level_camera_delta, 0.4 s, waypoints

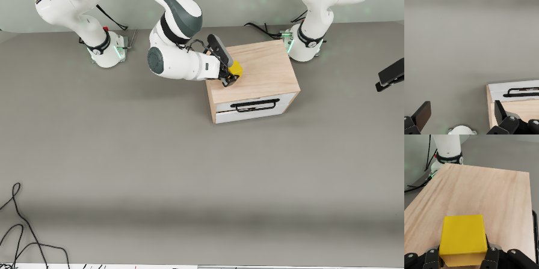R 93 685 500, 68 65 34, 44 2 -90, 48. L 444 444 273, 2 100 8, -100 3 -5, 89. Camera 930, -4 94 34, 100 4 0

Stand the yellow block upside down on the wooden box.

R501519499498498499468 L500500500
